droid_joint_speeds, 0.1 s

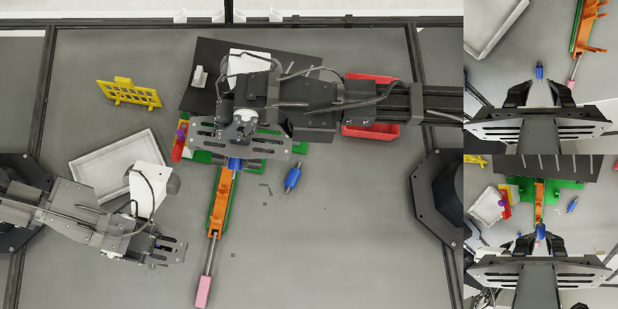R joints -6 21 -14 4 82 90, 33 -6 173, -7 6 -100, -12 -99 -5, 21. L joints -17 4 28 0 58 -93, -96 149 68, 0 0 -100, -24 -97 0, 43. Camera -146 -1 780, 30 0 -95, -1 -100 0

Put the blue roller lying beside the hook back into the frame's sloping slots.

[-0.18, 0.25, 0.13, 0.40, -0.29, -0.16, 0.99, -0.03, -0.01, 0.00, 0.04, 0.00, -0.05, 0.30]
